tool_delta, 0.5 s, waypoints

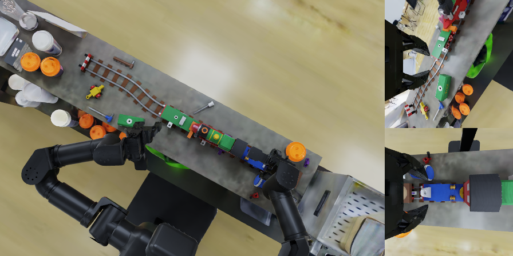R 334 1368 -60, 0 100 -1, 46 0 89, 81. L -184 1299 124, 10 89 44, -99 10 2, 52. Camera 1438, 0 100 8, 100 0 0

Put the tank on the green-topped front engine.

R500500500500500500501 L496553498474505441511
